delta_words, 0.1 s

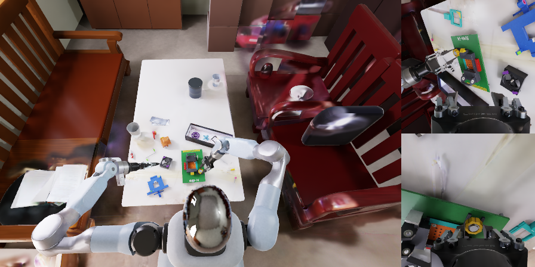R 31 1339 547, -46 86 -22, 41 -1 -91, 33. L -249 1172 516, 71 60 38, -69 69 19, 62. Camera 1383, 2 85 53, 100 -2 0

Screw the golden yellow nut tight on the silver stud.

R left 1 away 2 tipaway 0 close 33 L right 0 tipaway 0 open 1
